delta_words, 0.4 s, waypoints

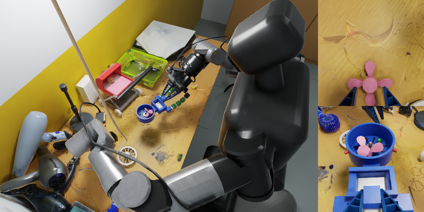R 25 683 549, -65 57 -50, -61 0 80, 18. L -241 804 388, -7 91 41, 99 0 16, 28. Camera 866, 0 81 59, 100 0 0

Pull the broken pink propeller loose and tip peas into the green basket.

R right 59 down 37 away 85 tipnear 15 cw 12 tipright 19 close 18 L tipaway 0 close 1
